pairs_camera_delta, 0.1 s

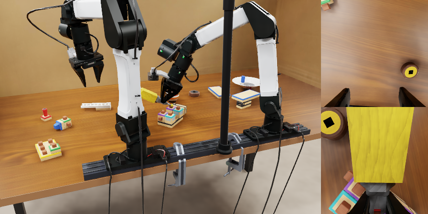R 11 -30 1113, -43 84 33, -9 -40 91, 16. L -244 -91 998, 8 86 50, 83 -33 44, 48. Camera 517, -1 -92 -40

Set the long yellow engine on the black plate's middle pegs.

R: position x=+9 y=-17 z=-13 rotation rx=-2.3 ry=+11.8 rz=+1.6 grip=-16 | L: position x=+0 y=+5 z=+0 rotation rx=-0.9 ry=-0.6 rz=-0.1 grip=+1
